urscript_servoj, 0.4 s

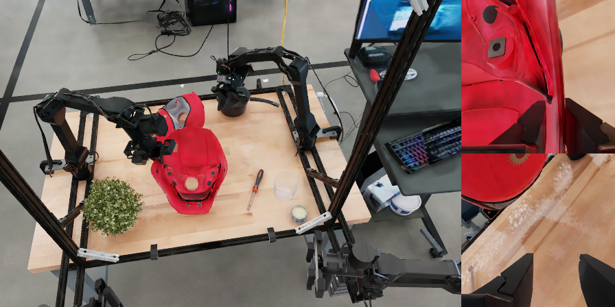R joints -42 108 81 -75 -68 -75, 98 -119 195, -75 55 -37, 66 60 -45, 25. L joints -21 92 86 -65 -2 92, -129 129 206, -10 -31 -94, 38 86 -33, 7. Camera -888 5 1172, 61 -10 -79, -16 -99 0
servoj([-0.7350, 1.8871, 1.4130, -1.3070, -1.1887, -1.3048]) # right
rq_move(174) # right
servoj([-0.3640, 1.5988, 1.5040, -1.1364, -0.0274, 1.6133]) # left
rq_move(232) # left

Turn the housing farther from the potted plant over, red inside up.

rq_move(172) # right
servoj([-0.2393, 1.5219, 1.1821, -0.8390, 0.1854, 1.5199]) # left
rq_move(255) # left
